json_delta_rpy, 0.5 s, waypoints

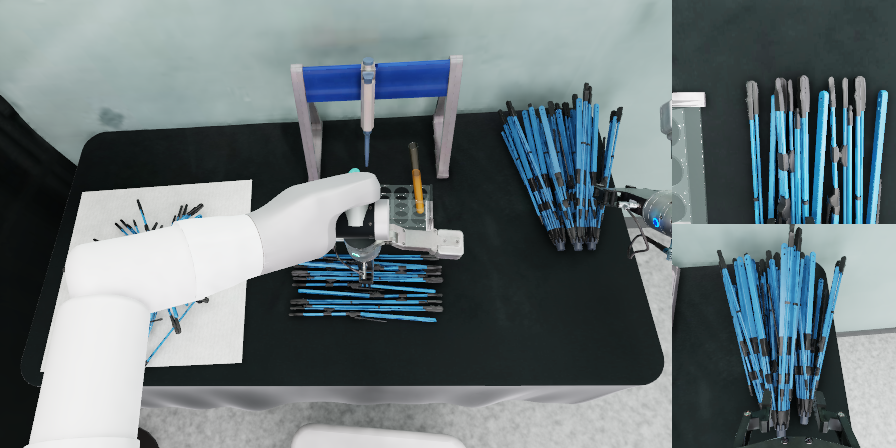R 531 -396 182, 64 -2 -77, -5 -100 -2, 40. L 449 12 38, 7 -3 -100, -100 2 -7, 28. Camera 152 -11 876, 42 10 -90, 3 -100 -9

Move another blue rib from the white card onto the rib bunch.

{"right": {"position": {"x": 0.8, "y": -0.2, "z": -0.3}, "rotation": {"roll": -0.5, "pitch": 0.0, "yaw": -0.1}, "grip": 0.58}, "left": {"position": {"x": -9.8, "y": 19.0, "z": 59.4}, "rotation": {"roll": 0.2, "pitch": 0.3, "yaw": 0.4}, "grip": 0.54}}
